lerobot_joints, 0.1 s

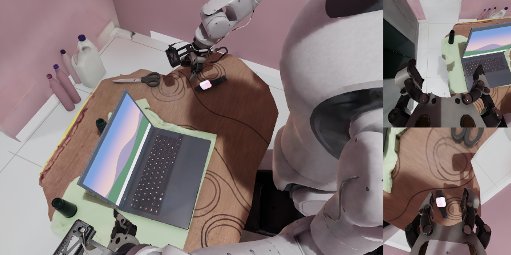R joints -42 -19 16 -106 -24 12 44, 377 -307 106, 33 14 -93, 48 -87 4, 68. L joints 84 -84 -118 -117 60 -33 -71, 450 351 279, 77 -21 -60, -25 -97 2, 121. Camera 235 397 905, 9 -50 -86, -98 -18 0
{"right_j1.pos": -41.8, "right_j2.pos": -18.6, "right_j3.pos": 15.8, "right_j4.pos": -106.1, "right_j5.pos": -23.9, "right_j6.pos": 11.5, "right_j7.pos": 43.5, "right_grip.pos": 56, "left_j1.pos": 83.7, "left_j2.pos": -84.4, "left_j3.pos": -117.6, "left_j4.pos": -116.7, "left_j5.pos": 60.5, "left_j6.pos": -33.4, "left_j7.pos": -70.7, "left_grip.pos": 100}

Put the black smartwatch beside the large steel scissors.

{"right_j1.pos": -45.3, "right_j2.pos": -12.4, "right_j3.pos": 13.5, "right_j4.pos": -110.9, "right_j5.pos": -27.7, "right_j6.pos": 9.0, "right_j7.pos": 37.1, "right_grip.pos": 52, "left_j1.pos": 83.7, "left_j2.pos": -84.4, "left_j3.pos": -117.6, "left_j4.pos": -116.7, "left_j5.pos": 60.5, "left_j6.pos": -33.4, "left_j7.pos": -70.7, "left_grip.pos": 100}
